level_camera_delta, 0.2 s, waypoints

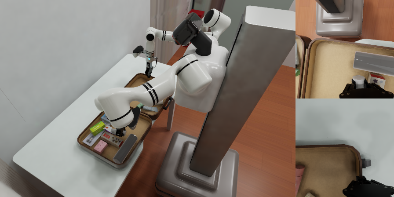R 13 843 1067, 0 100 1, 47 0 88, 6. L -131 824 560, 6 98 21, -30 22 -93, 21. Camera 894, 0 71 70, 100 0 0

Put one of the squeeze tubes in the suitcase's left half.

R500500500500500500494 L503518503501500499494
